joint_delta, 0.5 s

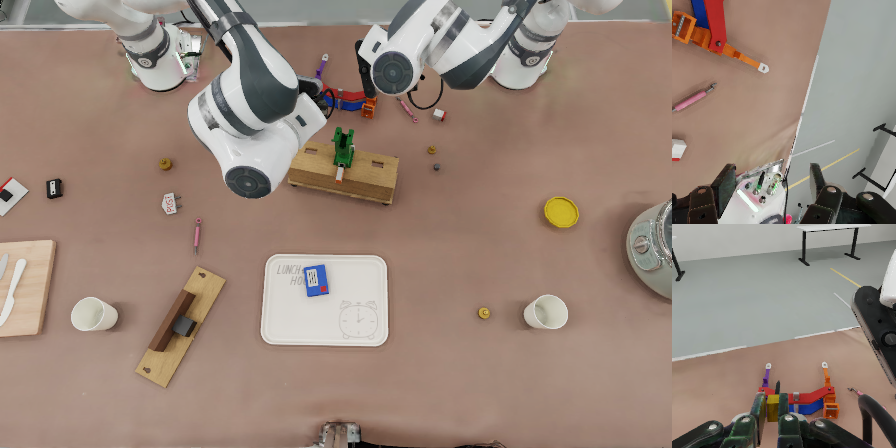R joints 50 27 -18 -87 49 68 -136, 292 -62 305, -85 18 -50, 21 98 0, 11. L joints -46 5 -6 -122 -24 86 38, 143 174 241, -70 21 -69, -72 -24 66, 60. Camera 852 20 1050, -33 -2 -94, -1 100 -2

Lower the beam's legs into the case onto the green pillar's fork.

R497500503500499500500489 L463488461497568612724499
